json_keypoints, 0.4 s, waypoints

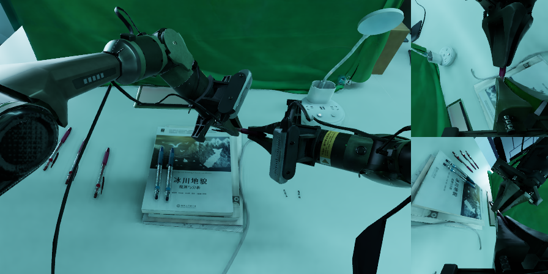R 360 -57 155, 58 71 -39, 59 -3 81, 10. L 385 -17 143, 4 -63 -77, -82 42 -39, 8. Camera 5 53 518, 68 -2 -73, 2 -100 4
{"right": {"points": [290.8, -142.4, 202.0, 351.3, -56.2, 142.4, 369.1, -57.2, 166.8]}, "left": {"points": [379.6, 58.9, 235.4, 373.4, -11.3, 137.2, 396.4, -23.1, 148.3]}}

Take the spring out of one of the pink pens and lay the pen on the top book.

{"right": {"points": [280.6, -155.0, 209.7, 346.4, -71.8, 152.8, 353.0, -67.0, 171.0]}, "left": {"points": [379.4, 58.2, 236.7, 376.9, -13.9, 140.3, 393.3, -22.3, 148.2]}}
